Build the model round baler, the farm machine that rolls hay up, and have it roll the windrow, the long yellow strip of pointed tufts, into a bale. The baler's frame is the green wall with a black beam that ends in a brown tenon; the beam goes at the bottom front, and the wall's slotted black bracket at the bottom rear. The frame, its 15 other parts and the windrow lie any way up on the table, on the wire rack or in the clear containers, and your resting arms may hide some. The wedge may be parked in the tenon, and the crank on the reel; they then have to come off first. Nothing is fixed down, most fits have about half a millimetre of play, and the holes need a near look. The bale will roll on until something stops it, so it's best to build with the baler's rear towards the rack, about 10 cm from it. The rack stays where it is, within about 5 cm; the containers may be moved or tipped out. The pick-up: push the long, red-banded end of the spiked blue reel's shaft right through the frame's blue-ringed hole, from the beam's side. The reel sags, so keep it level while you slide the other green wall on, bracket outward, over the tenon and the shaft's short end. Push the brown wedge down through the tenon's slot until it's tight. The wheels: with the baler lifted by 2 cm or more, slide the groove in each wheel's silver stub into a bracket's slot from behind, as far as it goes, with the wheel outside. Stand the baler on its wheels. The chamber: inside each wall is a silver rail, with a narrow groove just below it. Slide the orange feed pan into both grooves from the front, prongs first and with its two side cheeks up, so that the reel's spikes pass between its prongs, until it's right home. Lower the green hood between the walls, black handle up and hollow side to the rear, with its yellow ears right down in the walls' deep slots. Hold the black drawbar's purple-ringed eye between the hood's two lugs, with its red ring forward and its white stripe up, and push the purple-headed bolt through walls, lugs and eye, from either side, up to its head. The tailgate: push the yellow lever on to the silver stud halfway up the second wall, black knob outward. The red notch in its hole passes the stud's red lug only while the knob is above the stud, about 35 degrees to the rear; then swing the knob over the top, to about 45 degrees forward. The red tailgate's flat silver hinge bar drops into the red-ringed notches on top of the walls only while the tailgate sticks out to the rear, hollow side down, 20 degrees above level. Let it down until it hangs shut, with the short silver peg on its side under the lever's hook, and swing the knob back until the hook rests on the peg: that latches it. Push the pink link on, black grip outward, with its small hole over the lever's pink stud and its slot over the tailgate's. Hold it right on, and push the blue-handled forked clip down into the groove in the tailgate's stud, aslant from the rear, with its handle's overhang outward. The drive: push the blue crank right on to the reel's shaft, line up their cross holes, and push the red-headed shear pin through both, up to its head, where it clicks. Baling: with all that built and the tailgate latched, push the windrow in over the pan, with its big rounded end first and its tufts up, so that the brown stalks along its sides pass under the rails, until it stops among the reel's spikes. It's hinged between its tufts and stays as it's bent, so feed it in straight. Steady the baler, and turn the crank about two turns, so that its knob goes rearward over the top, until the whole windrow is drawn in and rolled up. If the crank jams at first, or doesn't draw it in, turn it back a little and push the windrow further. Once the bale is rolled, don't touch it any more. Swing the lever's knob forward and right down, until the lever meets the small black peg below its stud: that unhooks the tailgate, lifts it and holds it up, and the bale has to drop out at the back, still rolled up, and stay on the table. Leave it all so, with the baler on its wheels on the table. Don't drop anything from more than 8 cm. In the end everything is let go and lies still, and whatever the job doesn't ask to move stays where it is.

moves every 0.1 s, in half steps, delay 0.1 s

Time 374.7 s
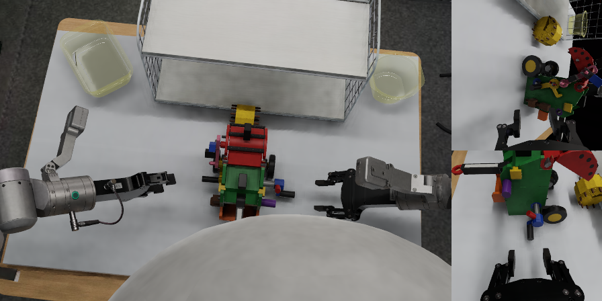C571 R544742315417555510509495599039e612653249 L474734318578556526556418511040e401658236

hold
hold
hold
hold
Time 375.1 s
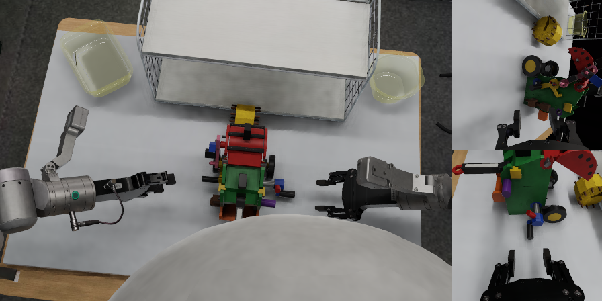C571 R544742315417555510509495600039e612653249 L474734318578556526556418511040e401658236

hold
hold
hold
hold
